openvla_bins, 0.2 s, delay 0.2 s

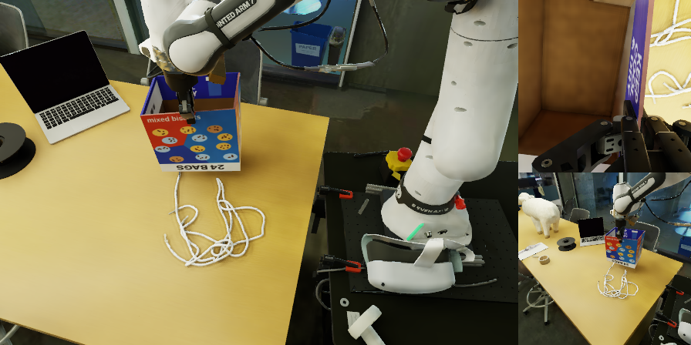R -175 -138 877, 1 62 78, 12 77 -62, 6. Camera 839, 0 -62 -78

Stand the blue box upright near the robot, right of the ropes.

150 113 141 128 134 137 1
